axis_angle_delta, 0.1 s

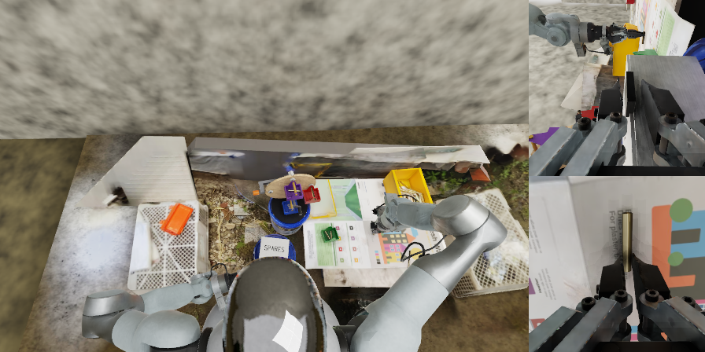R 389 -465 10, 0 0 -100, -7 -100 0, 7. L 235 -10 90, 30 -95 0, 0 0 -100, 16. Camera 59 8 1267, 44 1 -90, -1 -100 -2

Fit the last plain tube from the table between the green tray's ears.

right position: -0.1 0.2 1.0; gripper: 0.0
left position: -0.5 1.1 0.1; gripper: 1.7
